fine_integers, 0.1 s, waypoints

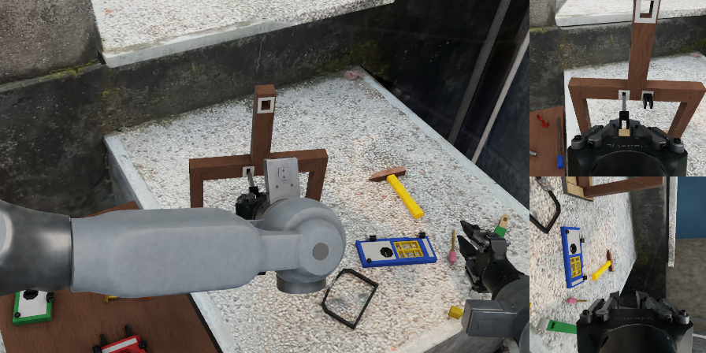R 578 -410 185, 94 0 -35, 35 0 94, 25. L 645 -70 202, 81 9 -58, 13 -99 1, 15. Camera 2 3 869, 71 -10 -69, -7 -100 7
57817,-40952,18467,14682,14665,10173,2527,64516,-7001,20178,-27473,-1843,-14158,1483

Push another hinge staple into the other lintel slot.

57891,-40872,18506,14537,14714,10313,2610,64662,-6844,20060,-27437,-1788,-14209,0
